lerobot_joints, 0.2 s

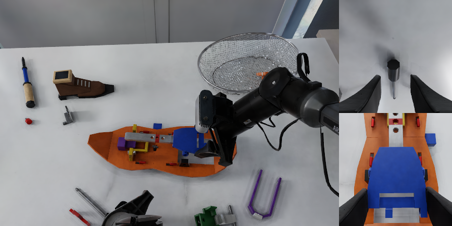R joints 14 117 -78 43 54 -99, 382 -87 88, 5 57 -82, 100 -8 0, 66. L joints -64 108 -54 33 55 44, 217 106 41, 32 35 -88, -75 66 0, 36. Camera 83 -6 643, 56 -2 -83, -3 -100 0
{"right_j1.pos": 14.3, "right_j2.pos": 116.8, "right_j3.pos": -77.6, "right_j4.pos": 43.5, "right_j5.pos": 54.2, "right_j6.pos": -99.0, "right_grip.pos": 66, "left_j1.pos": -63.8, "left_j2.pos": 108.3, "left_j3.pos": -54.2, "left_j4.pos": 33.1, "left_j5.pos": 54.5, "left_j6.pos": 44.2, "left_grip.pos": 36}

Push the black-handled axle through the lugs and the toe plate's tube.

{"right_j1.pos": 14.3, "right_j2.pos": 116.8, "right_j3.pos": -77.6, "right_j4.pos": 43.5, "right_j5.pos": 54.2, "right_j6.pos": -99.0, "right_grip.pos": 25, "left_j1.pos": -63.0, "left_j2.pos": 109.6, "left_j3.pos": -53.3, "left_j4.pos": 34.3, "left_j5.pos": 51.6, "left_j6.pos": 42.8, "left_grip.pos": 37}
